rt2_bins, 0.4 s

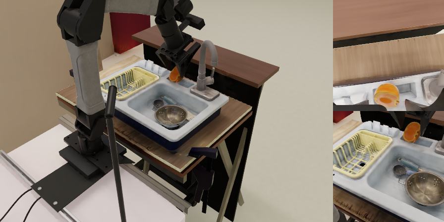R 349 -18 122, 44 -6 -90, -13 -99 0, 66. Camera -359 -616 653, 59 53 -60, 67 -75 0

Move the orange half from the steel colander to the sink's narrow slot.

0 117 134 157 128 129 127 28
